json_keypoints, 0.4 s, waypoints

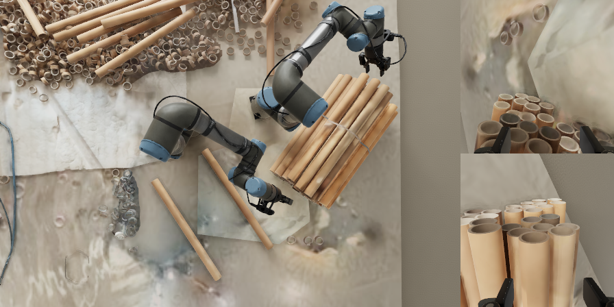R -25 -730 300, -64 -26 -72, -57 -47 67, 68. L -513 -152 261, -42 -43 -80, 45 67 -60, 68. Camera -248 62 1624, 2 -1 -100, -25 -97 1
{"right": {"points": [51.7, -699.2, 386.5, -0.1, -709.8, 270.2, -50.3, -750.9, 329.4]}, "left": {"points": [-461.6, -100.5, 356.7, -493.0, -122.3, 234.7, -532.2, -181.3, 287.2]}}

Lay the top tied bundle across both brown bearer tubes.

{"right": {"points": [51.5, -699.4, 386.5, -0.1, -709.8, 270.0, -50.6, -751.2, 329.5]}, "left": {"points": [-387.5, -160.2, 385.2, -408.3, -209.0, 268.9, -459.0, -249.8, 328.6]}}
